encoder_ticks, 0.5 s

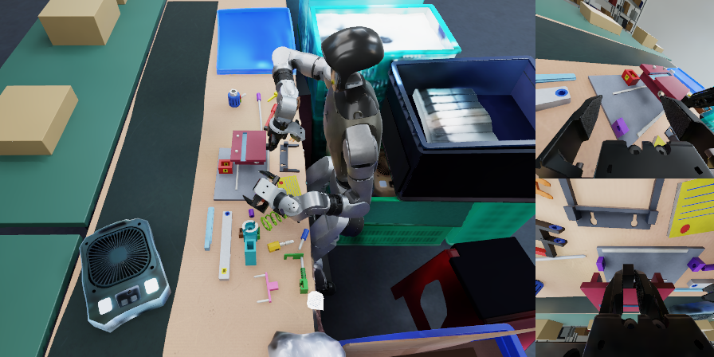R joints -82 -54 84 -42 -29 12 81, 208 -68 86, 26 -2 -97, 6 100 0, 14. L joints -1 11 15 -29 -20 51 -47, 271 84 85, 67 -70 -24, -57 -69 44, 82. Camera 260 737 948, -3 -61 -79, -100 5 0
1111,1438,3001,1571,1720,2186,2971,14,2036,2168,2218,1720,1824,2623,1512,82

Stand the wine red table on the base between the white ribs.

1095,1479,3084,1577,1688,2239,2930,0,2036,2168,2218,1716,1824,2625,1512,82
